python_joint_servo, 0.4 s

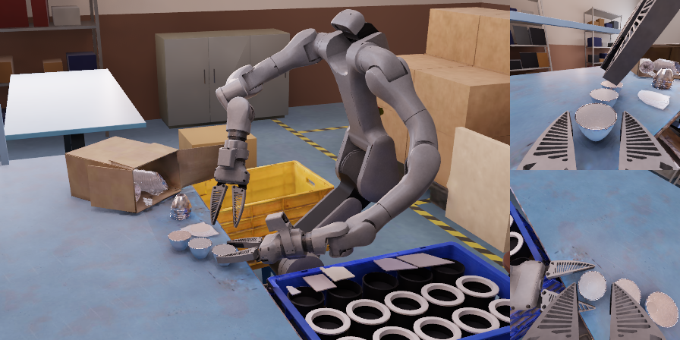R joints -5 -1 -73 -76 91 -65 -34, 514 244 126, 30 41 -86, 82 -58 0, 58. L joints 90 43 4 -80 -35 -19 -35, 518 269 40, 79 -56 -25, -57 -82 0, 89. Camera 968 1747 857, -32 -88 -34, -94 34 0
right.servo_j([-0.079, -0.015, -1.267, -1.320, 1.589, -1.129, -0.597])
right.gripper.move(0.058)
left.servo_j([1.573, 0.743, 0.078, -1.400, -0.610, -0.327, -0.605])
left.gripper.move(0.089)

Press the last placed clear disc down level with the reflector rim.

right.servo_j([-0.063, -0.107, -1.290, -1.453, 1.749, -1.116, -0.722])
right.gripper.move(0.060)
left.servo_j([1.719, 0.800, -0.018, -1.491, -0.668, -0.342, -0.615])
left.gripper.move(0.090)
